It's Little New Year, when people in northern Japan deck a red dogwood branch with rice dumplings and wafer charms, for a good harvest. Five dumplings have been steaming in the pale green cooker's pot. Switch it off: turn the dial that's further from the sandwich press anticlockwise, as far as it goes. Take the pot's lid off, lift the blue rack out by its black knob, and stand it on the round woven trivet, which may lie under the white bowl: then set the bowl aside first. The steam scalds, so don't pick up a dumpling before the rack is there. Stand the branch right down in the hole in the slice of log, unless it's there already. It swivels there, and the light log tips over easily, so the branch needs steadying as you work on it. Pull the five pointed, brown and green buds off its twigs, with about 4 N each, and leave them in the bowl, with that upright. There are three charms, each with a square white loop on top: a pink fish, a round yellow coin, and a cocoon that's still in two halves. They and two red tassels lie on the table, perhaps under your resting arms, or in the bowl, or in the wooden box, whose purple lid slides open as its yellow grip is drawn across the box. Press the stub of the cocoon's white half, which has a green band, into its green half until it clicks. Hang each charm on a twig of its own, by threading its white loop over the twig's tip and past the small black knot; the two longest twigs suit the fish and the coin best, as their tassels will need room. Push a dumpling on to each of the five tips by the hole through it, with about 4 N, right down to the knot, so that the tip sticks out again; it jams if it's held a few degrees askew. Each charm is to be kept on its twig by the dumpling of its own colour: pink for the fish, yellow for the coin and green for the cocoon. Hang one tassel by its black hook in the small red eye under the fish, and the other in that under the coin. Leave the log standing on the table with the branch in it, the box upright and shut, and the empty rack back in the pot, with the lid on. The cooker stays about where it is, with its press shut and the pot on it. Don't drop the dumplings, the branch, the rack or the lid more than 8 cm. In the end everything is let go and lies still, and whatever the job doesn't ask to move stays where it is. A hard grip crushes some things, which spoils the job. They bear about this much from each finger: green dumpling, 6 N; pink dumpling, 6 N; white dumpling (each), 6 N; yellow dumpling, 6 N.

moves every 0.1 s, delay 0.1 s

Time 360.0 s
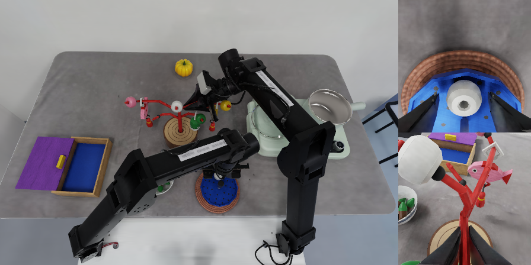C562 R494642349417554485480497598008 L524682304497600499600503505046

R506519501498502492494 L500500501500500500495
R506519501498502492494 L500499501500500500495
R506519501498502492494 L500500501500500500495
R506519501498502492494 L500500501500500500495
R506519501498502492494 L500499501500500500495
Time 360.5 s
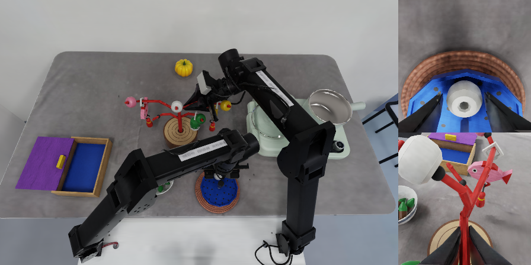C562 R494642349417554485480497598008 L523682304497600499600503505038

R506519501498502492494 L500499501500500500495
R506519502498502492494 L500500501500500500495
R506519501498502492494 L500500501500500500495
R506520501498502492494 L500499501500500500495
R506520501498502492494 L500500501500500500495
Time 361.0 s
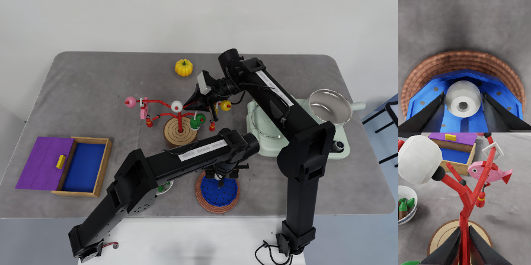C562 R494642349417554485480497598008 L523682304497600499600503505033

R506519501498502492494 L500500501500500500508
R506519501498502492494
R506519501498502492494
R506519501498502492494
R506519501498502492494
R506519501498502492494
R506519501498502492494
R506520501498502492494
R506519501498502492494
R506519501498502492494 L500484500
R506519501498502492494 L500469501
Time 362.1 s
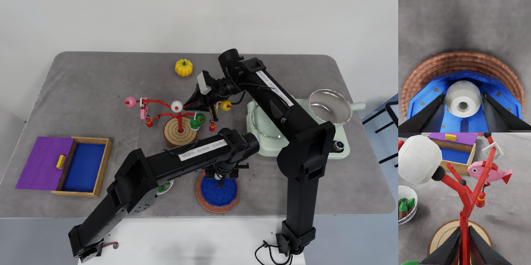C562 R494642349417554485480497598008 L524682305497600499600503505033

R506519501498502492494 L491463499501502498500
R506519501498502492494 L482466496502503496500
R506519501498502492494 L473472495506506492500
R506519501498502492494 L471477496510509488500
R506520501498502492494 L483486499509507490500
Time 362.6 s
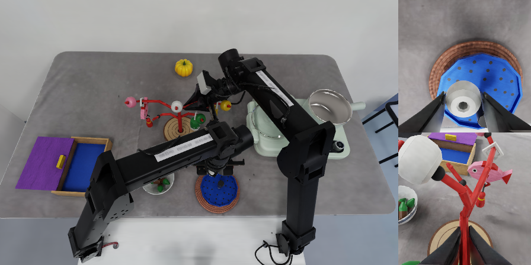C562 R494642349417554485480497598008 L515668303503600503600497501033

R506520501498502492494 L488487502511507490500
R506519502498502492494 L482488500513509489500
R506519501498502492494 L477483502516510489500
R506519501498502492494 L480481506518509488500
R506519501498502492494 L480482508519509490500
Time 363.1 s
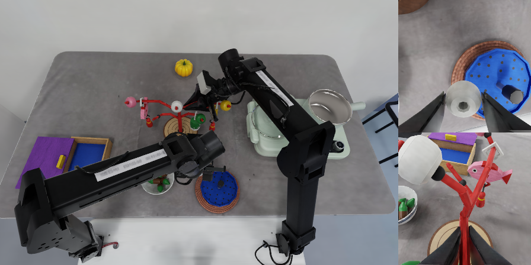C562 R494642349417554485480497598008 L504662302519596520598483487033

R506519501498502492494 L479481510520509492500
R506519501498502492494 L482481512521508494500
R506519501498502492494 L485483512522507495500
R506519501498502492494 L486484513522507496500
R506519501498502492494 L486483514522506497500
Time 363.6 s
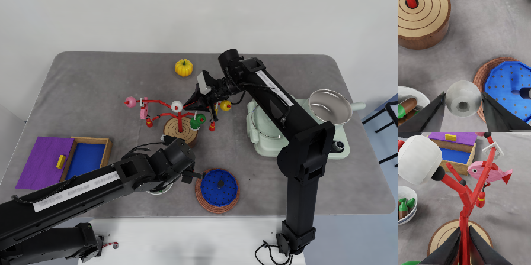C562 R494642349417554485480497598008 L494656304530586542594481472033

R506519501498502492494 L485481515522505499500
R506519501498502492494 L484480516523504500500
R506519501498502492494 L480478520522504501500
R506519501498502492494 L477476523521503502500
R506519501498502492494 L486481516515502501500
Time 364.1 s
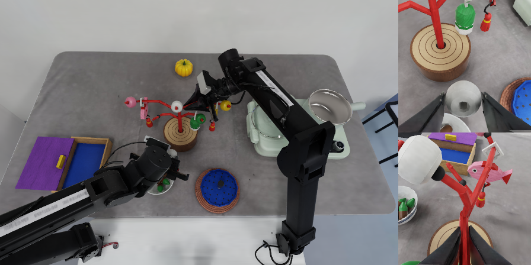C562 R494642349417554485480497598008 L483649311532568566592495461033

R506519501498502492494 L486482516508502500500
R506519501498502492494 L481480519504502499500
R506520501498502492494 L478476521503503498500
R506520501498502492494 L489481512503504498500
R506519502498502492494 L491485510502504498500
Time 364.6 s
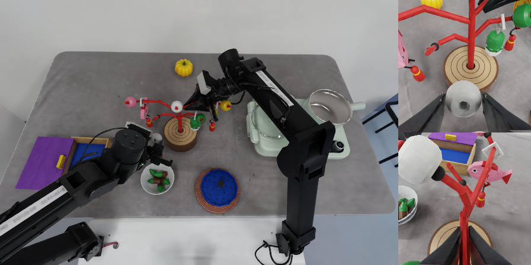C562 R494642349417554485480497598008 L473642320530562572592500461033

R506519501498502492494 L490486512502503498500
R506519501498502492494 L489484514502502498500
R506519501498502492494 L493485511502503498500
R506519501498502492494 L497488508502503498500
R506519501498502492494 L501492507503503498500
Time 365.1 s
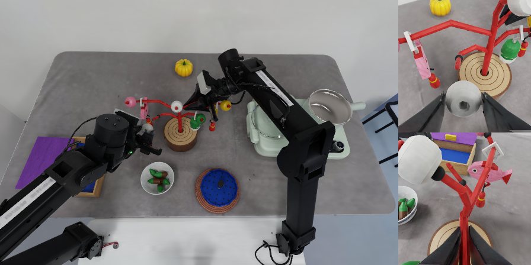C562 R494642349417554485480497598008 L467639326530563572592500461033

R506519501498502492494 L503495508503502498500
R506519501498502492494 L505494509503502497500
R506519501498502492494 L505494508503502497500
R506519501498502492494 L505493508503502497500
R506519501498502492494 L505493509504502497500
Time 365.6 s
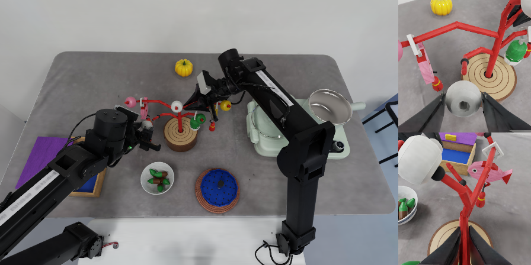C562 R494642349417554485480497598008 L466640329530563571592500461033

R506519501498502492494 L505492507504502497500
R506519501498502492494 L505491504503503498500
R506520501498502492494 L504492502503502498500
R506520501498502492494 L504492501503502498500
R506519501499502492494 L504492501503502498500
